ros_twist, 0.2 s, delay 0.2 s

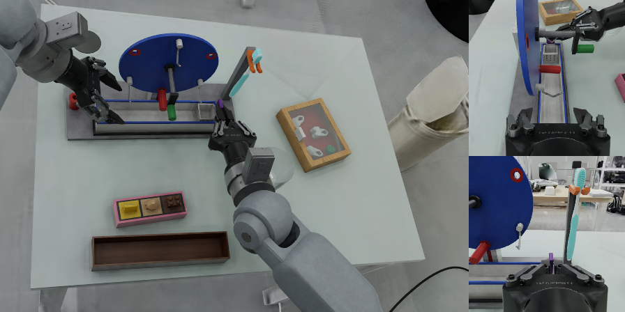R 645 -102 72, 94 2 -35, 3 -100 1, 7. L 638 97 72, 3 -65 -76, -100 -4 -1, 72. Camera 161 195 880, 40 -33 -86, -13 -94 31

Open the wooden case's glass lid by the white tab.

right_twist: {linear: {x: 0.000, y: 0.000, z: 0.000}, angular: {x: -0.02, y: -0.02, z: 0.01}}
right_gripper: {position: 0.024}
left_twist: {linear: {x: 0.000, y: 0.000, z: 0.000}, angular: {x: 0.00, y: 0.00, z: 0.00}}
left_gripper: {position: 0.072}
